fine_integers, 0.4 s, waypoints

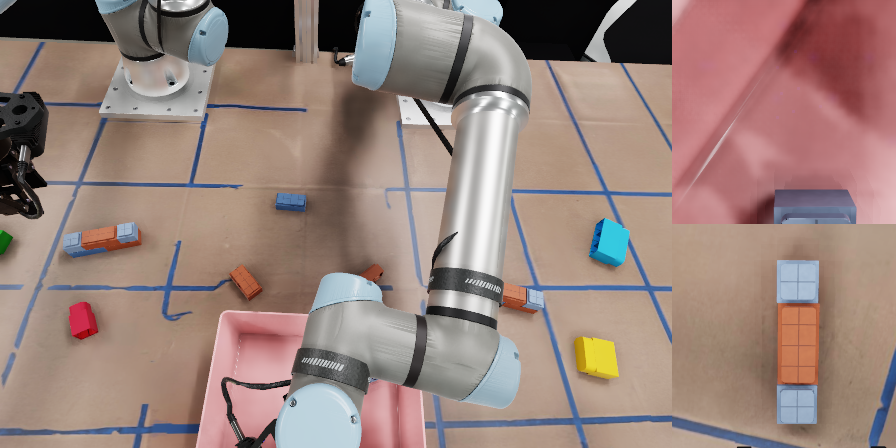R 468 -420 181, 0 0 -100, 97 24 0, 50. L 806 28 25, 0 0 -100, -84 -55 0, 31. Camera 812 19 714, -49 6 -87, 2 100 6
46766,-41992,18065,-19361,-24724,32,4967,80571,2782,2526,27617,-14970,-31,3128

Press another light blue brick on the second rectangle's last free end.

46752,-41984,18059,-19389,-24706,25,4964,80530,2760,4479,27617,-14980,-37,3
